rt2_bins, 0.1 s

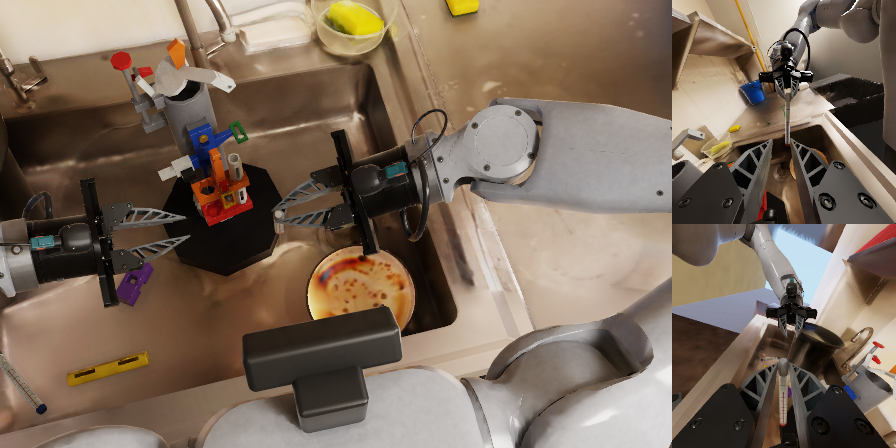R 290 3 410, 3 97 -25, 95 5 32, 11. L 305 125 391, 13 -96 -24, -95 -5 -32, 20. Camera -71 19 1115, 43 -9 -90, -21 -98 0

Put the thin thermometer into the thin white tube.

0 133 129 129 130 130 123 255 128 128 128 128 128 128 194
